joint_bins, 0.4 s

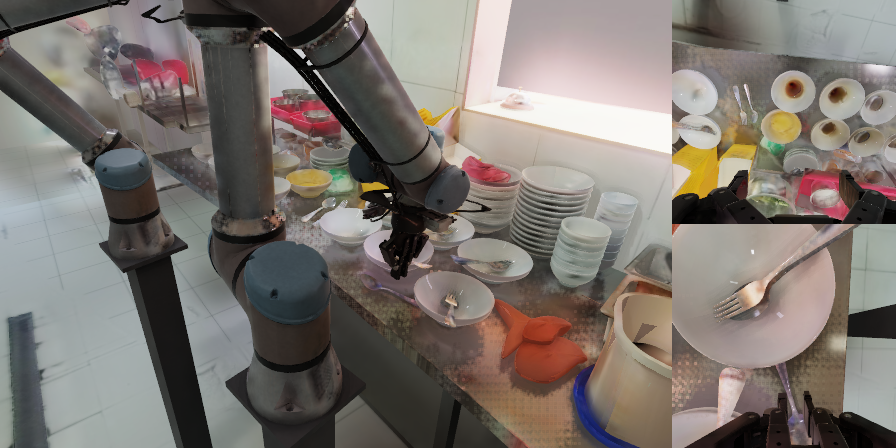R joints 78 -88 139 -134 -89 -95, 354 -235 70, -10 5 -99, -99 10 10, 18. L joints 73 -126 112 -103 -82 -16, 379 365 470, 48 0 -88, -3 100 -1, 88. Camera -281 -689 598, 61 63 -47, 72 -70 0

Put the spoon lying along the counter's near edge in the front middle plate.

92 132 152 104 174 61 53 128 128 128 128 128 128 255
